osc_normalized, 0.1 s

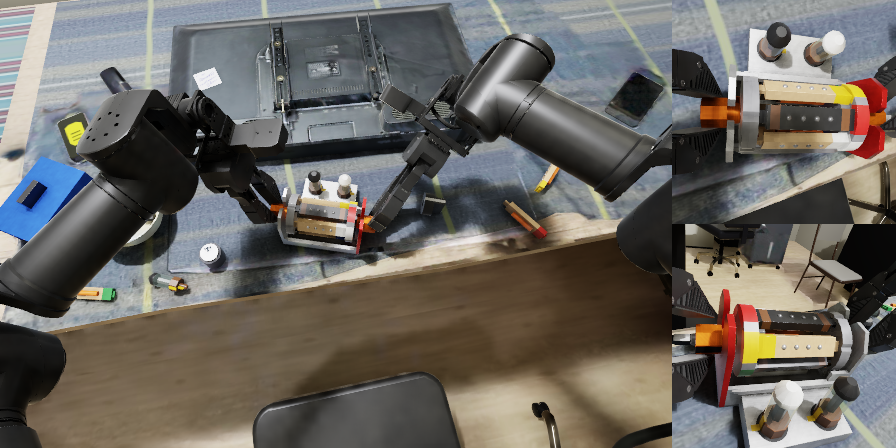R 437 -92 66, -49 64 -60, 64 -20 -74, 36. L 494 98 65, -12 -29 -95, -95 30 3, 29. Camera 184 30 691, 38 -7 -92, -17 -98 0

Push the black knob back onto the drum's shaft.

[0.023, -0.044, 0.033, 0.000, 0.000, 0.000, 0.30, 0.000, 0.000, 0.000, 0.000, 0.000, 0.000, 1.00]
